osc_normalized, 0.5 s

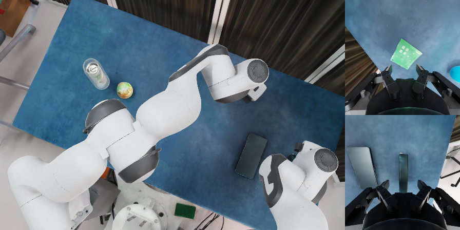R 477 -378 54, -10 -2 -100, 15 -99 0, 85. L 663 -21 60, 9 20 -98, -98 19 -5, 72. Camera 218 -64 1473, 16 11 -98, 53 -85 -1

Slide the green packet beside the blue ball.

[0.001, -0.002, 0.339, 0.000, 0.000, 0.000, -1.00, -0.001, 0.000, -0.002, 0.000, 0.001, 0.000, -0.69]
